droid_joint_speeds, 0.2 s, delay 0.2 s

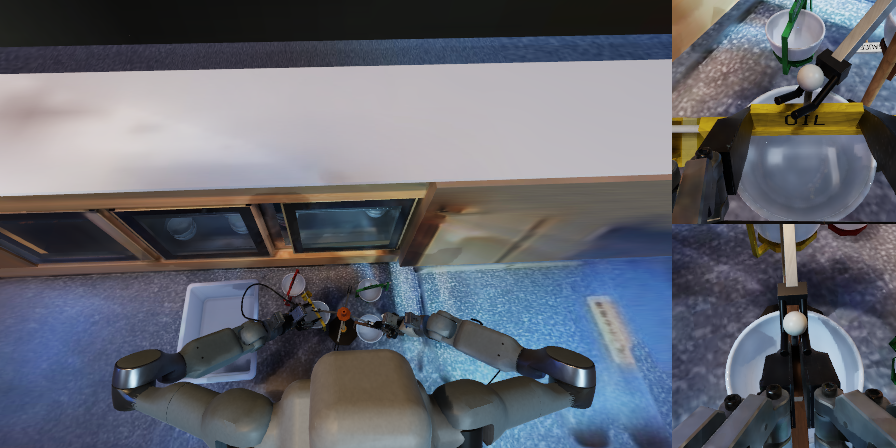R joints -25 19 -56 108 36 -4 -20, 307 -123 220, 19 69 -70, 96 -28 -1, 6. L joints 16 -24 71 -103 -48 -8 4, 371 99 219, 40 -71 -58, -87 -49 0, 62. Camera 37 43 1508, 50 -3 -87, -5 -100 1

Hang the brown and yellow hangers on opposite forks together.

[0.00, 0.00, 0.00, 0.00, 0.00, 0.00, 0.00, 1.00, 0.00, 0.00, 0.00, 0.00, 0.01, 0.00, 0.00, 0.79]
